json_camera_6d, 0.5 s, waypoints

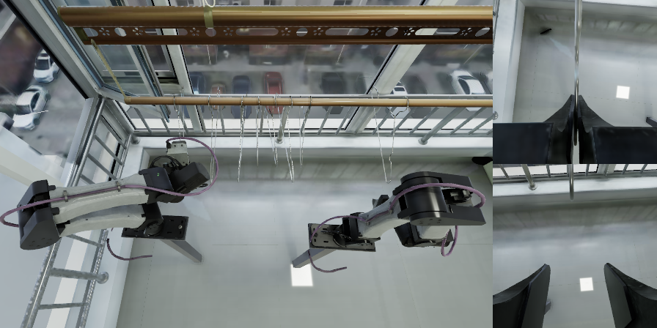R 492 134 897, 7 -61 79, 100 3 -6, 60. L -216 37 865, -12 -40 91, 99 -7 10, 2. Camera 857, 0 -46 -89
{"right": {"position": [0.492, 0.134, 0.897], "rotation": [-0.018, -0.791, -0.611, 0.998, 0.027, -0.064], "gripper": 0.060}, "left": {"position": [-0.216, 0.037, 0.865], "rotation": [-0.024, -0.915, -0.402, 0.993, -0.069, 0.097], "gripper": 0.002}}

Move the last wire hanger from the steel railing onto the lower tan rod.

{"right": {"position": [0.491, 0.133, 0.898], "rotation": [-0.014, -0.789, -0.614, 0.998, 0.029, -0.061], "gripper": 0.061}, "left": {"position": [-0.206, 0.041, 0.869], "rotation": [-0.079, -0.922, -0.380, 0.994, -0.100, 0.036], "gripper": 0.000}}
